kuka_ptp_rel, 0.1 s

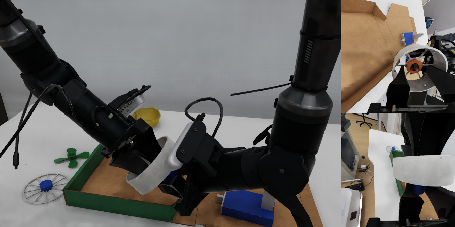R joints 40 118 -27 -22 -57 -19, 224 10 101, 35 78 -52, 93 -24 26, 34. L joints -27 103 -35 -93 39 79, 220 41 130, 3 -74 -67, -36 -64 68, 60. Camera -167 -73 435, 88 18 -45, 20 -98 0

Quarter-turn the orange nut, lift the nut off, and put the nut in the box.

R: GRIP(0.0)
L: PTP_REL {A1 0.06, A2 -0.01, A3 0.01, A4 0.06, A5 0.02, A6 0.01}
L: GRIP(60.1)
